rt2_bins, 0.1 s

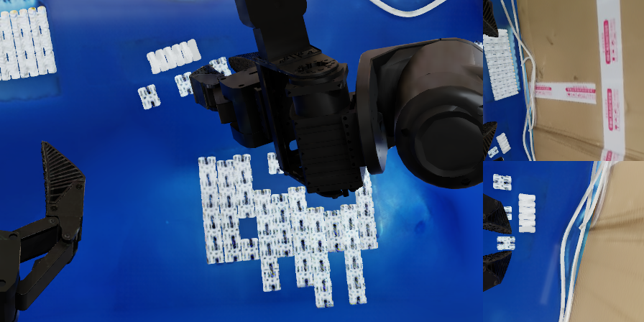R 339 -3 16, 41 9 -91, 22 -98 0, 23. L 274 226 200, 81 -13 -58, -16 -99 -1, 95. Camera 158 180 847, 10 -22 -97, -14 -97 21

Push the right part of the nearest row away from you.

0 128 127 133 128 128 128 195 128 128 128 128 128 128 0
